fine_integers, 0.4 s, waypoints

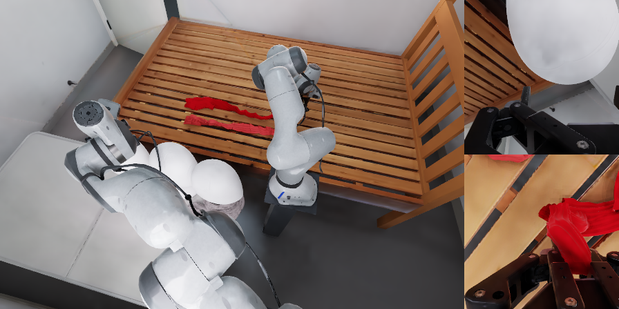R -23 -882 96, 2 8 -100, 65 -76 -5, 15. L 693 -180 534, 39 -30 -87, 61 79 0, 87. Camera 117 213 1290, 13 -50 -86, -97 -26 0
-2348,-88173,9619,-28858,-10561,-719,1507,69306,-17994,53397,8529,24989,-2249,8722

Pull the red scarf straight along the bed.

-14873,-88616,5121,-30489,-2917,-685,0,69306,-17992,53407,8529,24990,-2253,8711
